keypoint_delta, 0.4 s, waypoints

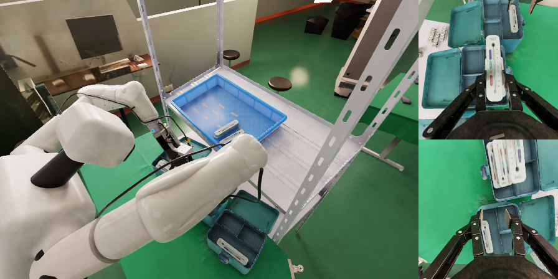R 8 771 375, -17 96 20, 72 -1 69, 43. L -75 788 513, 50 77 -39, -60 -1 -80, 30. Camera 1047, 0 72 69, 100 0 0

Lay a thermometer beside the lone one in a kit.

R494522507492498497499500502 L522555446485501495482500468
